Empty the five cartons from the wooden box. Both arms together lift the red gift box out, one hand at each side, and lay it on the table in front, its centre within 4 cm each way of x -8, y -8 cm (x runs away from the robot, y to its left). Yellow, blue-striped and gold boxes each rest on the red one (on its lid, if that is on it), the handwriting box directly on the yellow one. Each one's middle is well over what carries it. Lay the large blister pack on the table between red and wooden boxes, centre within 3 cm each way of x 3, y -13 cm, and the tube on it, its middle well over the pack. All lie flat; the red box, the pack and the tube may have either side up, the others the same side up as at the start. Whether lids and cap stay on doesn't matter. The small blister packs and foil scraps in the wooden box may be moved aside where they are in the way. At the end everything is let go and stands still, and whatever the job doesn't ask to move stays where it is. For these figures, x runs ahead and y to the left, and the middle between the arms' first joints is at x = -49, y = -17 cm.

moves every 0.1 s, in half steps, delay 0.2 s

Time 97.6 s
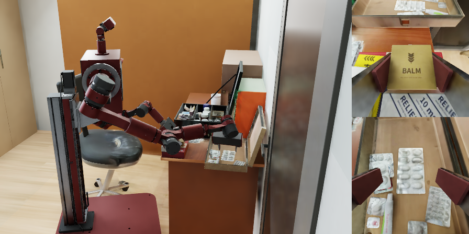C520 R575706688515581556596501473086e492657616 L509705707566574488482501402050e390681733

L500504500
hold
hold
R500500500500500500495 L499500498500500500514
R500500500500500500495 L502500499500500500509
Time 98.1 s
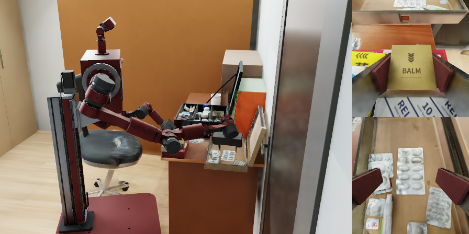C520 R575706688515581556596501474086e492657616 L509707707566574488482501402050e389681733

hold
hold
hold
hold
hold
